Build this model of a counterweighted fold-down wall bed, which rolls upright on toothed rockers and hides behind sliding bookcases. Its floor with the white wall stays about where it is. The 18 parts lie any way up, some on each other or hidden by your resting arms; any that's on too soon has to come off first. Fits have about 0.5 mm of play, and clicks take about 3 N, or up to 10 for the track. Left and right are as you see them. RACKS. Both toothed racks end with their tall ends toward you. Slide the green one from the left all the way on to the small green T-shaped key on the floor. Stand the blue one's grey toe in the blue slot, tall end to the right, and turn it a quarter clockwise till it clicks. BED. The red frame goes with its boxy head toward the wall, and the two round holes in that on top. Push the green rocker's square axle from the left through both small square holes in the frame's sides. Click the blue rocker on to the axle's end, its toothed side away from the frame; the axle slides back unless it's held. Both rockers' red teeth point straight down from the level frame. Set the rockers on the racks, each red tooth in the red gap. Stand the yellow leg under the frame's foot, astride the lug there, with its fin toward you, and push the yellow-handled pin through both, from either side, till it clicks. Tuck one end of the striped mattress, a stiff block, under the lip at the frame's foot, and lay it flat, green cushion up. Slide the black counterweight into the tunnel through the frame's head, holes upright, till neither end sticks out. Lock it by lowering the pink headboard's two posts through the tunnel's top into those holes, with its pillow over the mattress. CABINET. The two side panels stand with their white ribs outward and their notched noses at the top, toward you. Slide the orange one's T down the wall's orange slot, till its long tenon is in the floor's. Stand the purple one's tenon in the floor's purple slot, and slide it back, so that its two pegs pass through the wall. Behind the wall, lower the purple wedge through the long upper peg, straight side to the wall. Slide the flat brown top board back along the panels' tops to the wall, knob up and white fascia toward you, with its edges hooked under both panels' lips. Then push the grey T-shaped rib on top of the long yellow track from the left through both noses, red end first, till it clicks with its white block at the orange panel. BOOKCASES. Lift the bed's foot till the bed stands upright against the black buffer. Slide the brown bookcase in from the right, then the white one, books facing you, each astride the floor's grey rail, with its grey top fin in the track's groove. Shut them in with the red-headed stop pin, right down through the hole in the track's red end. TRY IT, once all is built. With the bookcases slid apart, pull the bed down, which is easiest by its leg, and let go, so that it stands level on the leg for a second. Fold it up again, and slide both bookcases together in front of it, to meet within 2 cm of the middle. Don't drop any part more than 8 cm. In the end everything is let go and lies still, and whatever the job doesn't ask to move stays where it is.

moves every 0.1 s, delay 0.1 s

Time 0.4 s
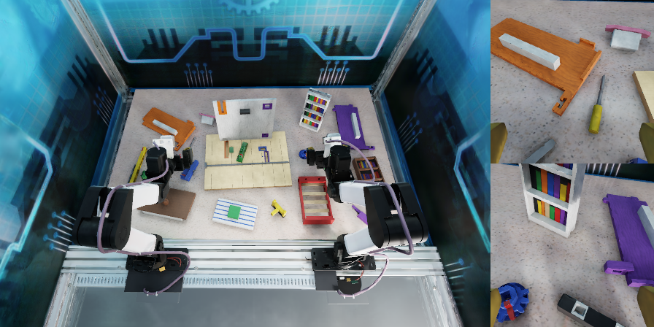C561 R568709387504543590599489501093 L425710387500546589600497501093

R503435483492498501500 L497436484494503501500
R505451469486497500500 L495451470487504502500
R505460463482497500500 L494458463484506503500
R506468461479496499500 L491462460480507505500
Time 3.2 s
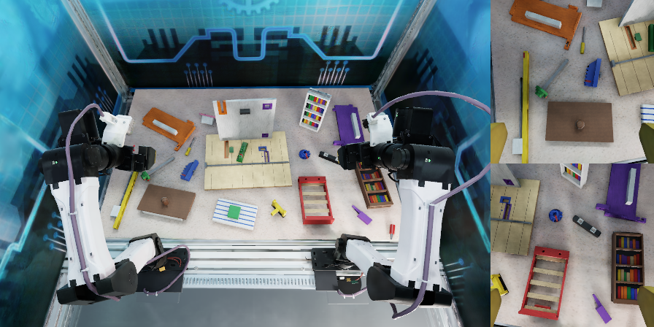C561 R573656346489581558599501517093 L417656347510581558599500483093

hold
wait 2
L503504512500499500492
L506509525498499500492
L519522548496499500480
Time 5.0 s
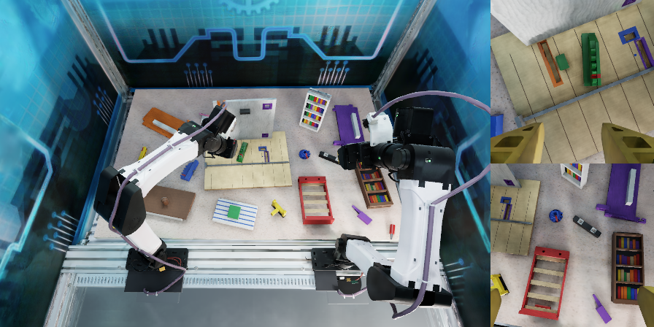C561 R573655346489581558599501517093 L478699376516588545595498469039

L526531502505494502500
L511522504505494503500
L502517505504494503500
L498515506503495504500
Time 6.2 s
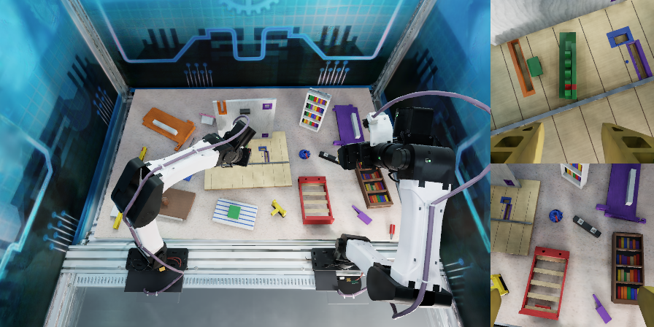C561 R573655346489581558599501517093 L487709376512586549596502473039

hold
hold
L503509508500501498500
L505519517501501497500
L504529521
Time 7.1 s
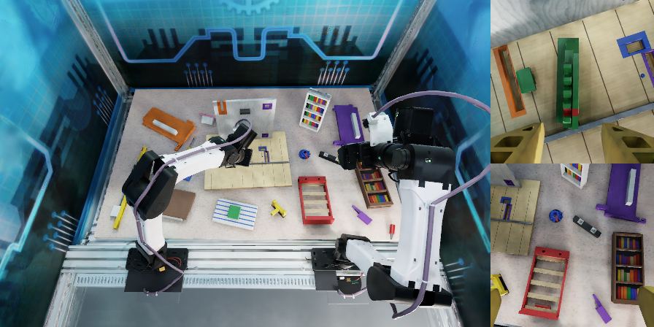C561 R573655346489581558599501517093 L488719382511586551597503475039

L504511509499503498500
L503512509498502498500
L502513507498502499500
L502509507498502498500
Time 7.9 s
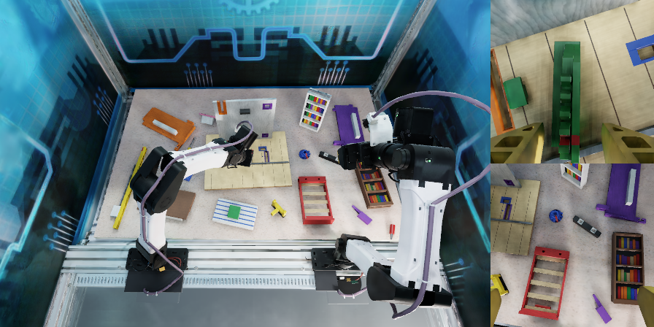C561 R573655346489581558599501517093 L488725385510585551597503475039

L502503505498503498500
L503500505499503497500
L503499504499503497500
L503499504499502498500
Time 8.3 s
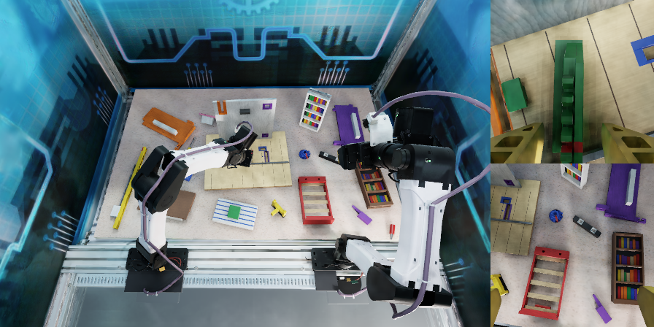C561 R573655346489581558599501517093 L488726386510586551597503475039

L502500503498502498500
L502500503499502498500
L502499503
L503497502
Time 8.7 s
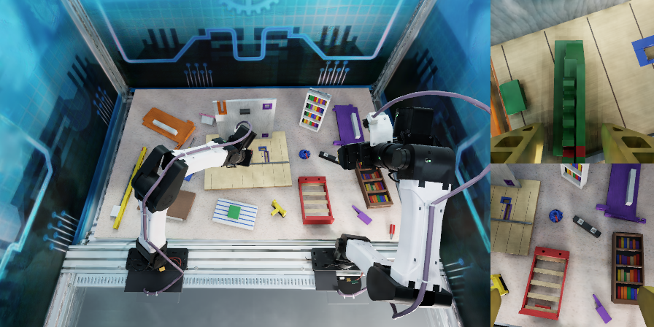C561 R573655346489581558599501517093 L488727386512586549597502474039

L503497502
L503497502
L502498501
hold
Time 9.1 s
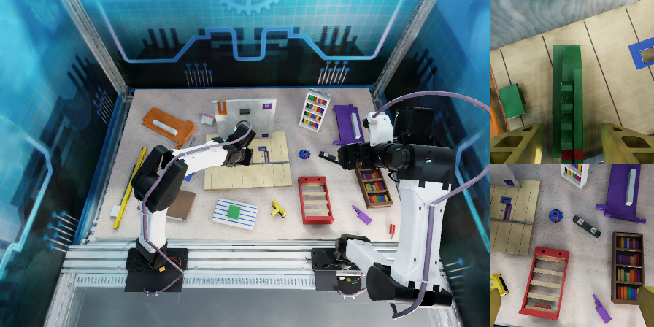C561 R573655346489581558599501517093 L489726387513586550596501473039

hold
hold
L500500500500500500461
L500500499499500500461
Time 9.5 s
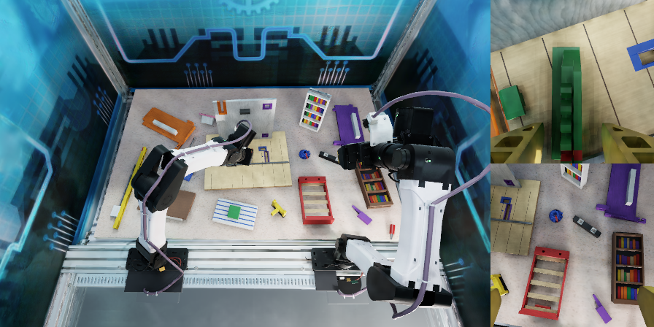C561 R573655346489581558599501517093 L489726387513586550596501473027

L500500499499500500484
L500500500500500500488
L499501499500500500488
L499500500500500500488
L500500499
L499500499
L499500500
hold
L499493498499500501490
L499486497
L496477497499498501490
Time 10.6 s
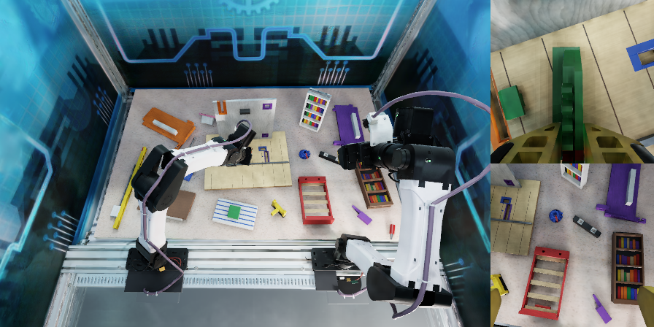C561 R573655346489581558599501517093 L489726387513586549596501473013

L493470497500495500490
L486468493500492500490
L479467489500488499490
L472466486501484499490
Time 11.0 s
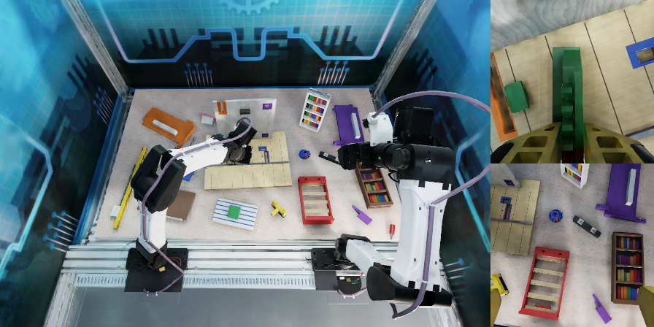C561 R573655346489581558599501517093 L488723386512587547597501475013

L465468484501481499490
L454481487501476501490
L448493491499474502490
L455498495499478503490
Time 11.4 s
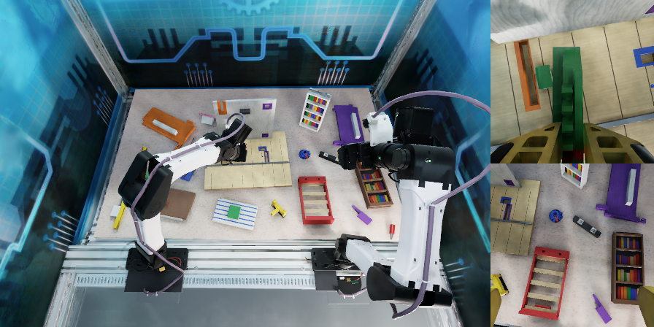C561 R573655346489581558599501517093 L482717383508587549599497490013

L468502502500486503490
L481501507501492503490
L487503509502496503490
L490505511502497503490
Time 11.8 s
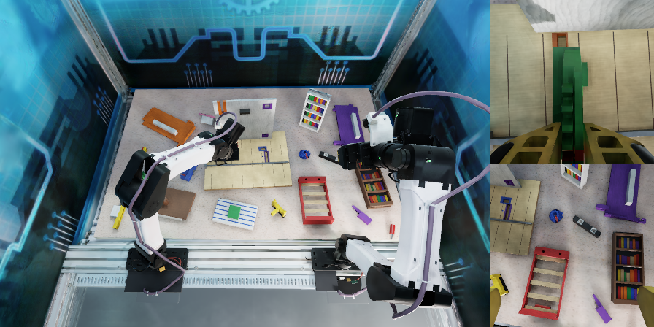C561 R573655346489581558599501517093 L475718384502588548600497502013

L493506512502498502490
L493506512502498502490
L494504512502499502490
L495502512502499502490
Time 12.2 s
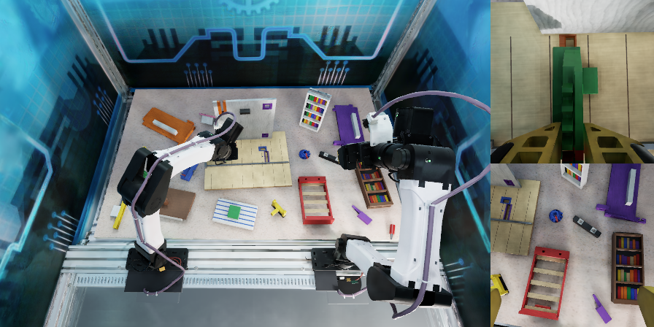C561 R573655346489581558599501517093 L473721386500588547600498503013

L496502512502499502490
L497501512502499501490
L497498510503499501490
L498496508503499501490
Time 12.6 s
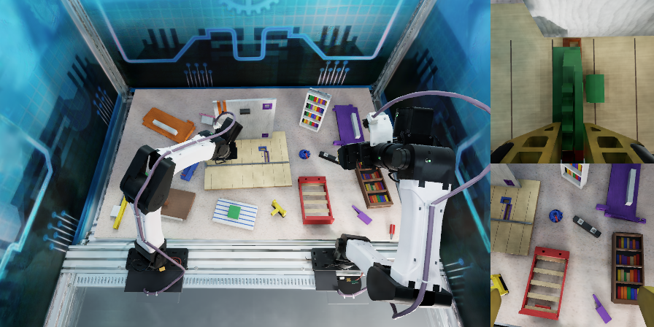C561 R573655346489581558599501517093 L472723387499589546600499504013

L499495506503499501490
L498496506
L498496506
L498496506
L498496505
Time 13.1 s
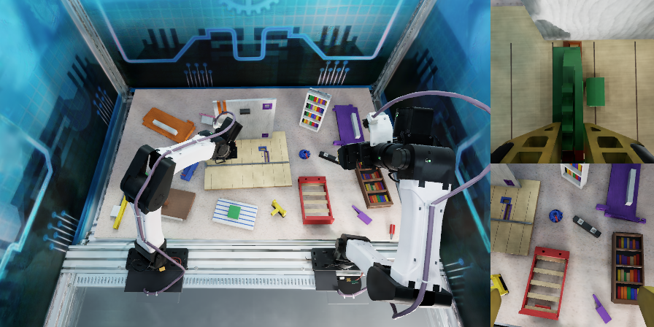C561 R573655346489581558599501517093 L472723388500588547600498504013

L498497504
L497498503
L497499502
L498500501
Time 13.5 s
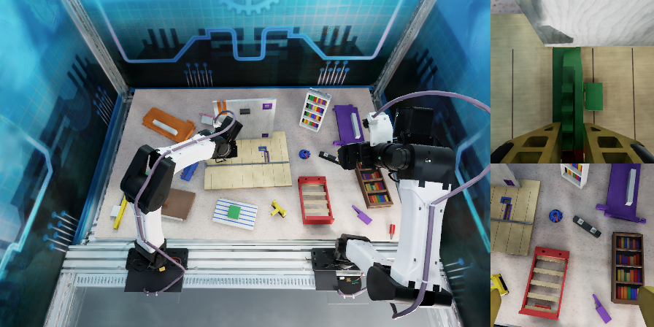C561 R573655346489581558599501517093 L472722389499588548600499504013

hold
hold
hold
hold
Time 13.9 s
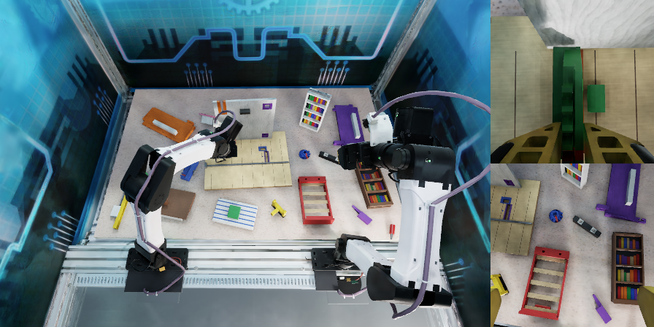C561 R573655346489581558599501517093 L472722389498587549600499505013

L501503500
L503506500501500501490
L504508500
L505507499502499501490
L504508498
L504509496500500500490
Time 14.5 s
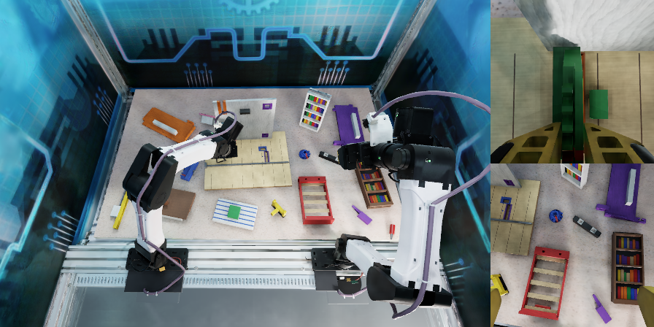C561 R573655346489581558599501517093 L472724391497587550600501506013

L504509494
L504508494
L504507494
L504507494
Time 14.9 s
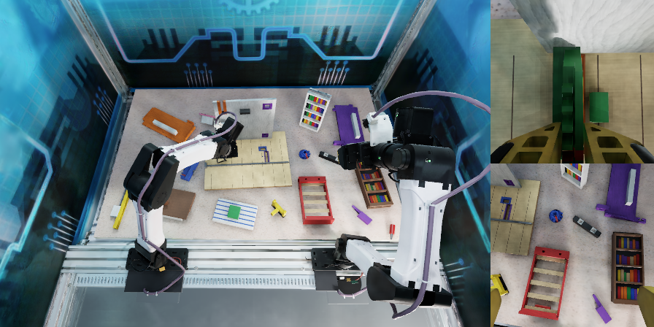C561 R573655346489581558599501517093 L472725391496586550600501506013

L504506494
L503506494
L503506494
L501505494
L500504495
L499502497
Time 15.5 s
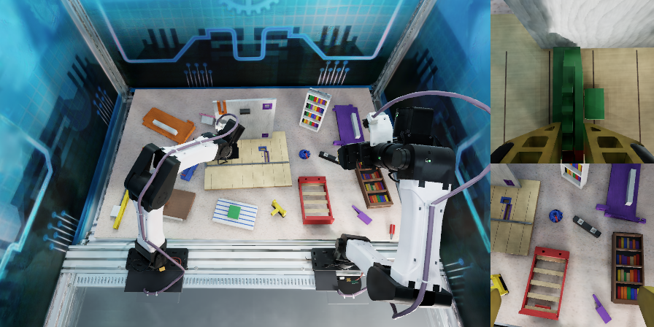C561 R573655346489581558599501517093 L473726390497586550600500505013

L499501498
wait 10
L499500499497500500490
L499500499496500499490
L500500500496500499490
L500499500497500499490
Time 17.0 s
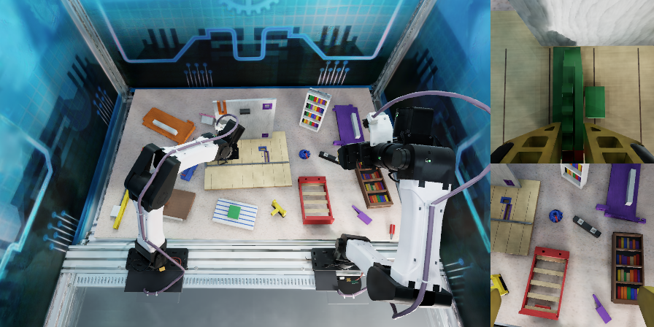C561 R573655346489581558599501517093 L473726390497587550600500505013

L503499499497500499490
L505499499
L504499500
L505500500
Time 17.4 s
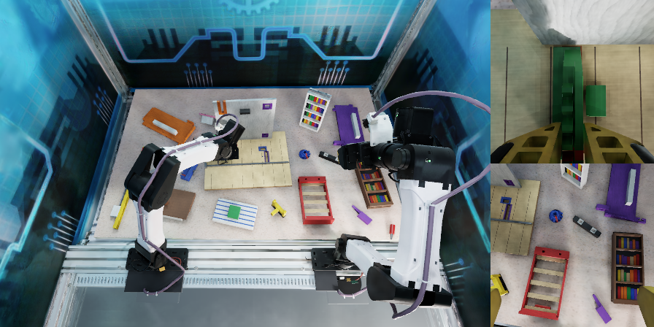C561 R573655346489581558599501517093 L473726389497587549600501506013

L506500500
L506500500
L507500500
L507500500
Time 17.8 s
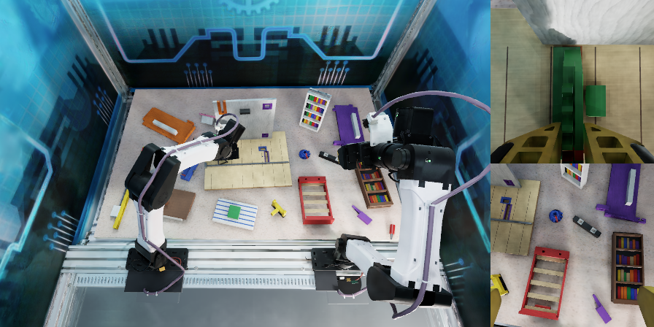C561 R573655346489581558599501517093 L473726389496587549600500507013

L509500501
L510500501
L511500501
L511500500
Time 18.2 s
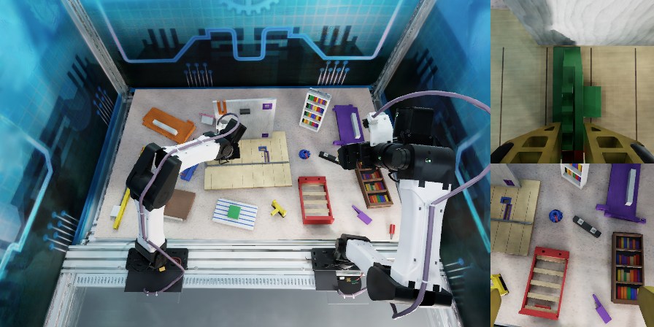C561 R573655346489581558599501517093 L474726390496587549600501507013

L511500500
L511500500
L510500500
L510500500
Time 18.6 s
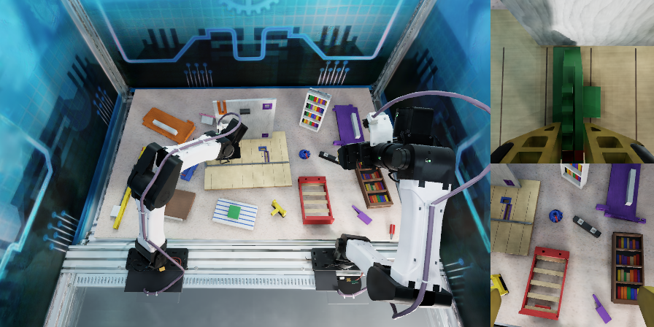C561 R573655346489581558599501517093 L474726390495587549600502507013

L510500500499502498490
L511500500499502498490
L510500500499502498490
L509500500
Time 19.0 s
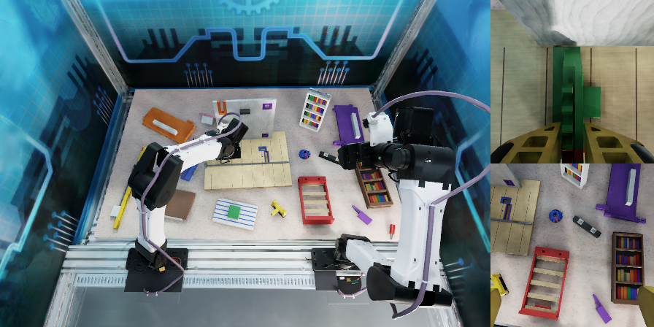C561 R573655346489581558599501517093 L474726390494587548600503507013

L509500500500502497490
L509500500500502497490
L509500500500502497490
L508500500500502497490
L508500500500502497490
L508500500500501497490
L508500500500501497490
L508500500500502497490
L508500500500502497490
L508500500500502497490
L507499500499501496490
L506499500498501495490
L507499498498501495490
L508499497499502495490
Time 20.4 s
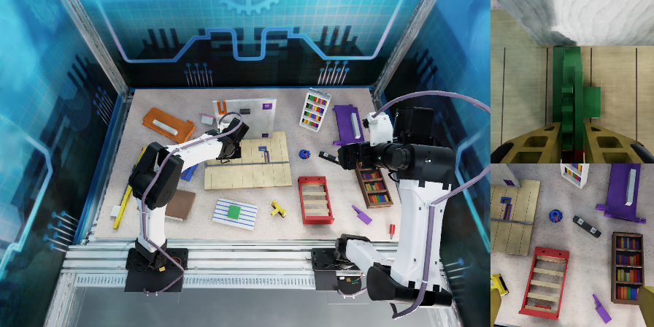C561 R573655346489581558599501517093 L474725390493588548600504507013

L508499498499502495490
L509499498499502496490
L508499498498502495490
L507499499498501495490
L508499499499501495490
L508499499499501495490
L508499499499502495490
L508499499499502496490
L508499499499502496490
L507499499499502496490
L507499499499502496490
L507499499499502496490
L507499499499502496490
L507499499499502496490
L507499499499502496490
L508499499499502496490
L507499499499502496490
L507499498497502495490
L506499498496501495490
L508498497496502495490
L508498496497502496490
L509499496498502496490
